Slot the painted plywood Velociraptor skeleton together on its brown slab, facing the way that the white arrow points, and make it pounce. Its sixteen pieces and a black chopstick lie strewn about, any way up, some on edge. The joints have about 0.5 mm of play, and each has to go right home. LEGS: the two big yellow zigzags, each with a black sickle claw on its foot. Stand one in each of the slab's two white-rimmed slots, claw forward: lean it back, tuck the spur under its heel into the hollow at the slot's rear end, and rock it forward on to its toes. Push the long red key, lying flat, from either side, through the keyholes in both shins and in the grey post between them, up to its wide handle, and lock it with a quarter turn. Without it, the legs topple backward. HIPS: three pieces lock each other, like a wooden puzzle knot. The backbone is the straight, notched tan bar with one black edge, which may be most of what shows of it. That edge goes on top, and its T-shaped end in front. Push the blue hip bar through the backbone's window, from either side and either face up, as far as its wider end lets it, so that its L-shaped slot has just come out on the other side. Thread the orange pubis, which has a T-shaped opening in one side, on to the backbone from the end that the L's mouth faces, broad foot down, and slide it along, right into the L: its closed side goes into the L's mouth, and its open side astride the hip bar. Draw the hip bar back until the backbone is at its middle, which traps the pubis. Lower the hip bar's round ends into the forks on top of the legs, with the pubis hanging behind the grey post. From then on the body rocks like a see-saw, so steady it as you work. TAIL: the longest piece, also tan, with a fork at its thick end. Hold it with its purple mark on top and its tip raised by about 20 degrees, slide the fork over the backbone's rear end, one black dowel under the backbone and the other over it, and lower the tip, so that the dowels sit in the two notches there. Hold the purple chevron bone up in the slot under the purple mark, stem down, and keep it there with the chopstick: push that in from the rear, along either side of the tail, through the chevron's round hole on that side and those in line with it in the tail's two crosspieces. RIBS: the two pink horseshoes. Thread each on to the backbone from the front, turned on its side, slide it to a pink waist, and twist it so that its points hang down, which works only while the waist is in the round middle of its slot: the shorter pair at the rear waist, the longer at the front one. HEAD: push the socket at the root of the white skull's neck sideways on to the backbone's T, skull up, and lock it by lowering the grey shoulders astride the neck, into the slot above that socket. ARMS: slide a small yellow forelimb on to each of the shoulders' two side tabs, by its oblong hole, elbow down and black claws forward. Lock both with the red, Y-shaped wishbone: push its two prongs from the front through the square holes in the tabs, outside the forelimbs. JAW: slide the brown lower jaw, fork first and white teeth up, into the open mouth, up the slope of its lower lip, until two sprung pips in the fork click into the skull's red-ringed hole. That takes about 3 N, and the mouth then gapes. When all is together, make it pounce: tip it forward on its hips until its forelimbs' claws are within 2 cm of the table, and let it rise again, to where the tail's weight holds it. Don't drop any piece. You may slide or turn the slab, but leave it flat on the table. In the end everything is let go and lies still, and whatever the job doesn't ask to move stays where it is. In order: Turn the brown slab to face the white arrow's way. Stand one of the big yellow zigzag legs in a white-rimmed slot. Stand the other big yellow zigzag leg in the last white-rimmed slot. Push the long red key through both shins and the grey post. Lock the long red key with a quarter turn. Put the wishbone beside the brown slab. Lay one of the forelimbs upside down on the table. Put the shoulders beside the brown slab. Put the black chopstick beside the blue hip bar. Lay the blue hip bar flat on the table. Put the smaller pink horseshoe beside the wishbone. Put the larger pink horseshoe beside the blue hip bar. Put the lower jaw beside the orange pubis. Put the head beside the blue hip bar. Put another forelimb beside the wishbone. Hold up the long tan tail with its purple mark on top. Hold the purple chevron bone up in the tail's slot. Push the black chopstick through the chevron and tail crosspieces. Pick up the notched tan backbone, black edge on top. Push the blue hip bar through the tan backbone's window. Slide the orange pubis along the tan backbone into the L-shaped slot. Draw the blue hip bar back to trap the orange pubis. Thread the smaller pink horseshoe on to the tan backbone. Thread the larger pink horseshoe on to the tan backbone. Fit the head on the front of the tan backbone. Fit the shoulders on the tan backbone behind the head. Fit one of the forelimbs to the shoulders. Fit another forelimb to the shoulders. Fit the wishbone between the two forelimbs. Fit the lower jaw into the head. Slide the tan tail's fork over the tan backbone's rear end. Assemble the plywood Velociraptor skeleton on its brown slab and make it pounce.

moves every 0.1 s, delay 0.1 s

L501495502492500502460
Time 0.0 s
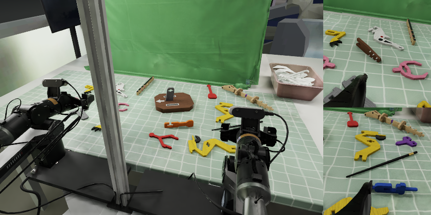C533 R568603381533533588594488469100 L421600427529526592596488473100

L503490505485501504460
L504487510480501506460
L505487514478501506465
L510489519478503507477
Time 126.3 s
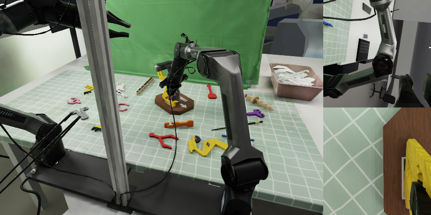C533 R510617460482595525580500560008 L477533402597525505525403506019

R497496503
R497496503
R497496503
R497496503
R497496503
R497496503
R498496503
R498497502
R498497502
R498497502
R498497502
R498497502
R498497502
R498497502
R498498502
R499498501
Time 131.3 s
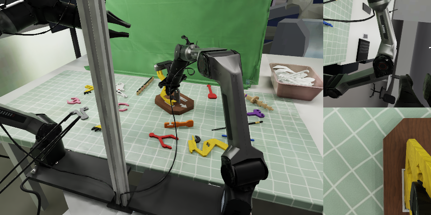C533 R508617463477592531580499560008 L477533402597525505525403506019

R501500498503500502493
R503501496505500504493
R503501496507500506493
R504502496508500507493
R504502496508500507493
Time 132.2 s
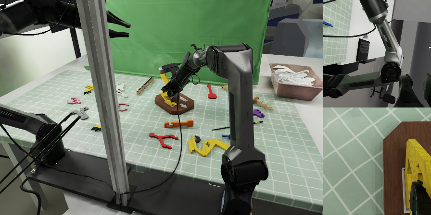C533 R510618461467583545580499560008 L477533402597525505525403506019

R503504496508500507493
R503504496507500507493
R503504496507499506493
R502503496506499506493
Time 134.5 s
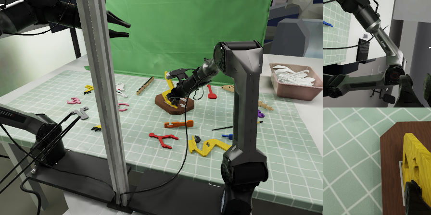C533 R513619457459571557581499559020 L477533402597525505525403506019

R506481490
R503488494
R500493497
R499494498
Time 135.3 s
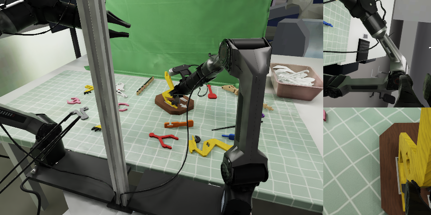C533 R516614454459571557580498559020 L477533402597525505525403506019

hold
hold
hold
hold
R504492491499501499523
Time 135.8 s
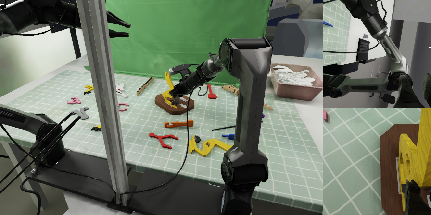C533 R515613454459571557580498560020 L477533402597525505525403506019

R509483481498501499523
R504487469492503500512
R498495461487504501500
R496502470488503501500
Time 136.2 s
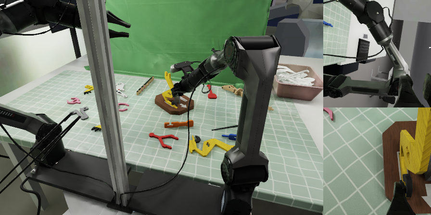C533 R517609448460573555582501558042 L477533402597525505525403506019

R493509468486503502500
R491512465484504502500
R492511469486504501500
R494512466484505500500
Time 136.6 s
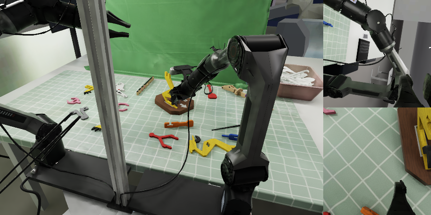C533 R515611436461581544584512553042 L477533402597525505525403506019

R497514463483506499500
R498512469486505499500
R500512467485506497500
R502513464485507496500
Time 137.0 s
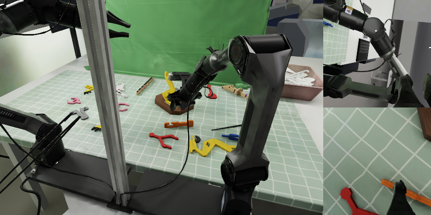C533 R514615425463587532587520545042 L477533402597525505525403506019

R502510471487507497500
R506511469487508495500
R509511466486510493500
R508509473489508494500
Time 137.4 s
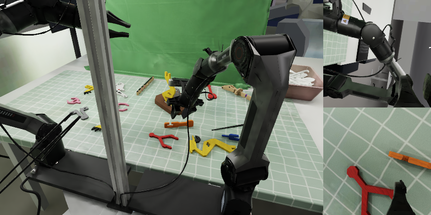C533 R516618414469593521591523533042 L477533402597525505525403506019

R511509472489509492500
R513509470489510491500
R511507477491509493500
R513507478492509492500
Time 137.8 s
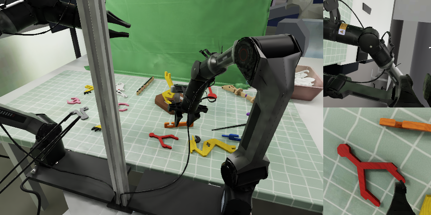C533 R520620405479597512596518520042 L477533402597525505525403506019

R513506479493508492500
R514505480494509491500
R510504486495506493500
R509503488496505494500
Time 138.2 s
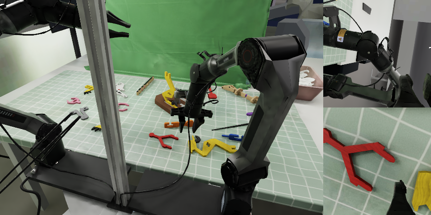C533 R524622398488599506599512509042 L477533402597525505525403506019

R509502490497504494500
R509502490498504495500
R508502491498504495500
R507503492498504495500
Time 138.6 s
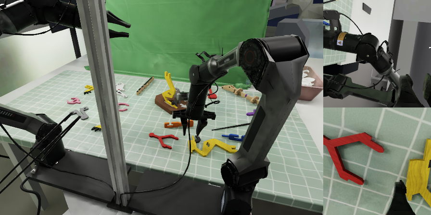C533 R527622395494600503600506503042 L477533402597525505525403506019

R506502492498503495500
R506502492498503496500
R505502493498502496500
R503502496499501498500
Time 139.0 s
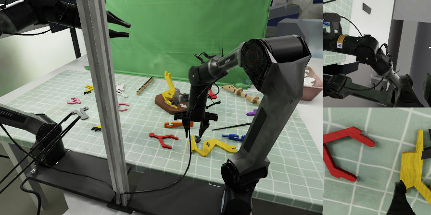C533 R529622392498600501600502498042 L477533402597525505525403506019

R502501498
hold
hold
hold
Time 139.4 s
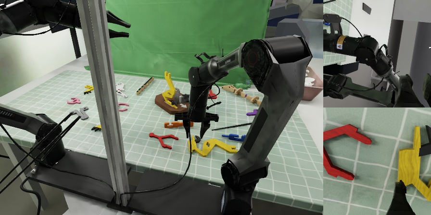C533 R529622391499600501600501497042 L477533402597525505525403506019

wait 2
R500511500
R500520500
R499519500
R498519502
R498517503500500499500
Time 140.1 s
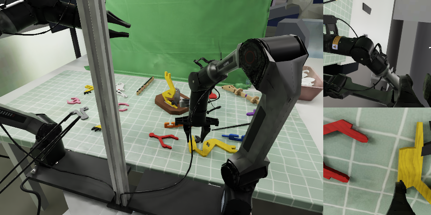C533 R530626390500600500600500497042 L477533402597525505525403506019

R499518503
R499516503
R499512502
R499511502
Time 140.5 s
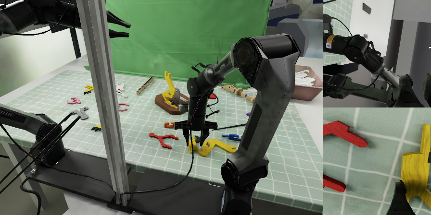C533 R530631390500600500600500498042 L477533402597525505525403506019

R499511502
R499512502
R499512502
R499509502
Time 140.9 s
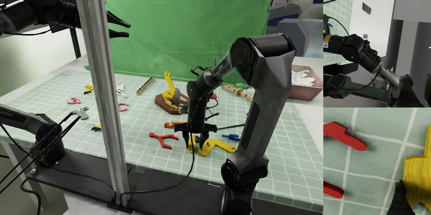C533 R530633390500600500600500498042 L477533402597525505525403506019

R499506502
R499504502
R499504501
R499503501
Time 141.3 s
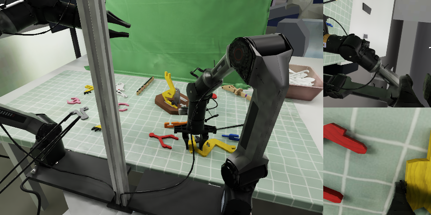C533 R529635391500600500600500498042 L477533402597525505525403506019

hold
hold
hold
R499502501500500500460
R499502501500500500460
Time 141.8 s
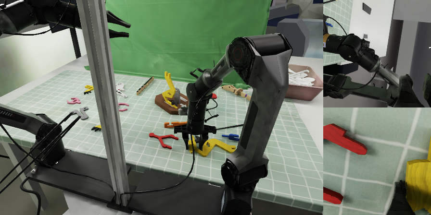C533 R529635391500600500600500498035 L477533402597525505525403506019

R500502500500500500473
R501501499500500500474
R501501499500500500474
R501502499500500500474
R500502499
R500502499
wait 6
R501488500
R502475500
R496471505501506503490
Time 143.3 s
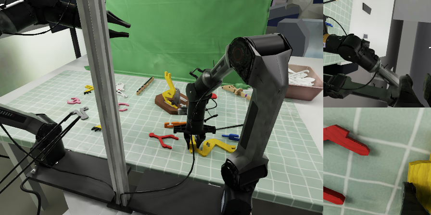C533 R529634391500600500600500498027 L477533402597525505525403506019

R489472511503511506490
R483478516504517510490
R481481519504520512490
R480481521504522514490
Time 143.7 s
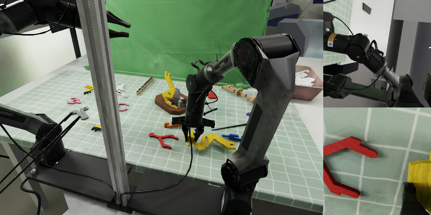C533 R526628394496600503599505488027 L477533402597525505525403506019

R480480523505522514490
R480480525505522514490
R480479527505522514490
R481477528505522515490
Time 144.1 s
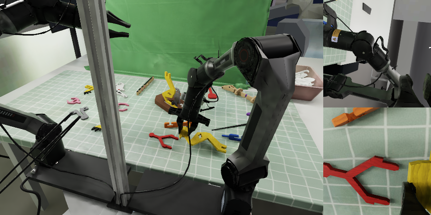C533 R520624399484598507592518466027 L477533402597525505525403506019

R482477528505522515490
R483476528505522515490
R483476529504521515490
R485474529504521516490
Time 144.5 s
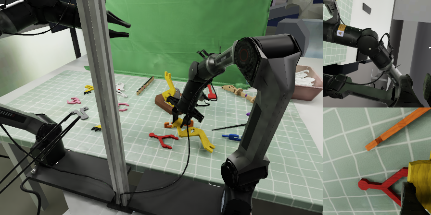C533 R514619406473595516578531446027 L477533402597525505525403506019

R486473530504521516490
R487473530503521516490
R487472530503521516490
R489471530503521517490
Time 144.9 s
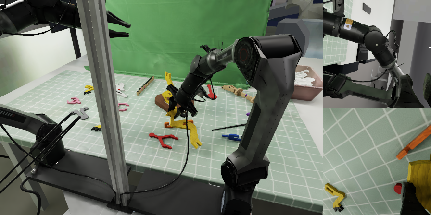C533 R510613414463590525559543432027 L477533402597525505525403506019

R490471530503521517490
R491470530503520517490 L492499502501500500500
R492468530502520517490 L483498505502500500500
R494469528502518517490 L492504514509500501500
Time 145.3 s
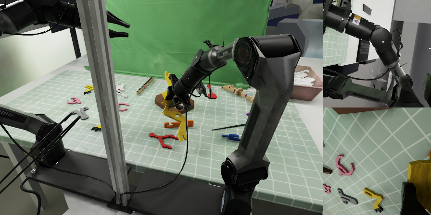C533 R506606422456583535535552422027 L475533403596526507525403506019

R496470526502517516490 L505510520514501501500
R497474522502514513490 L512513524516501501500
R498473522502514513490 L516520531516500502500
R498472523502514514490 L518525534517499503500
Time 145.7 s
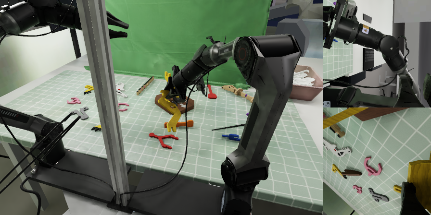C533 R504599429451576543513556418027 L475535409596525510526404491019

R499474521502513513490 L516522529515499503500
R500472522502513514490 L516525528516499505500
R500470523502514515490 L516528527517499506500
R501472520502512513490 L514525522514499506500
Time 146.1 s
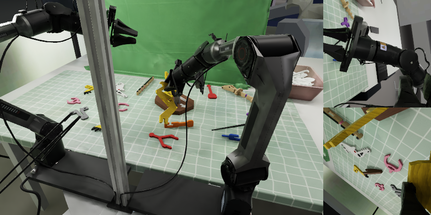C533 R504593434448569550495556417027 L480542418595526516530408474019

R501470521502513514490 L514528522515499507500
R503468522502514515490 L514532523517500509500
R503472518502511513490 L511526518514500507500
R504470520502512515490 L511530518515500509500
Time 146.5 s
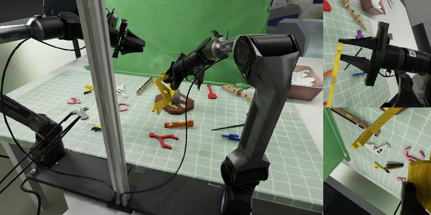C533 R504587440447562557476554419027 L485551425593531521537417459019

R504467521502513516490 L511533517516500510500
R504471518502511513490 L509527513513500508500
R505471517502511513490 L508526512512501509500
R505472515502510513490 L507524510511501509500
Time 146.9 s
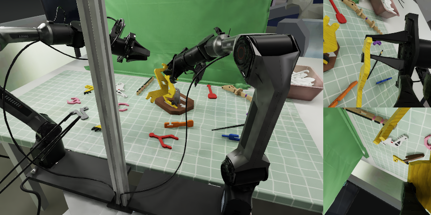C533 R504580445446555563460550423027 L488560430590535526544428446019

R505471516502510513490 L507525510511501509500
R505476513502508510490 L504521507509501507500
R504482509502505507490 L503519506508501506500
R503486505502503504490 L503516504507501506500
